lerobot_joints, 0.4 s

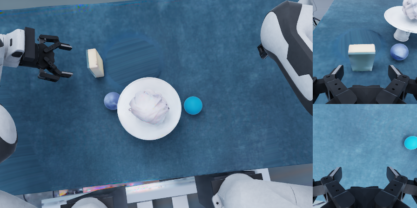R joints -16 -23 -1 -147 0 123 109, 388 -367 271, 0 0 -100, -16 99 0, 85. L joints 17 23 0 -121 -52 110 99, 509 236 121, -5 -79 -62, -100 5 2, 85. Camera 125 10 994, 22 -3 -97, -15 -99 0
{"right_j1.pos": -16.1, "right_j2.pos": -23.3, "right_j3.pos": -0.7, "right_j4.pos": -146.6, "right_j5.pos": -0.3, "right_j6.pos": 123.3, "right_j7.pos": 109.3, "right_grip.pos": 100, "left_j1.pos": 17.4, "left_j2.pos": 23.4, "left_j3.pos": -0.2, "left_j4.pos": -121.5, "left_j5.pos": -51.7, "left_j6.pos": 110.2, "left_j7.pos": 98.8, "left_grip.pos": 100}

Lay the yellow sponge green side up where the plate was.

{"right_j1.pos": -16.1, "right_j2.pos": -23.3, "right_j3.pos": -0.7, "right_j4.pos": -146.6, "right_j5.pos": -0.3, "right_j6.pos": 123.3, "right_j7.pos": 109.3, "right_grip.pos": 100, "left_j1.pos": 18.7, "left_j2.pos": 27.0, "left_j3.pos": -0.7, "left_j4.pos": -118.7, "left_j5.pos": -53.8, "left_j6.pos": 108.0, "left_j7.pos": 101.8, "left_grip.pos": 100}
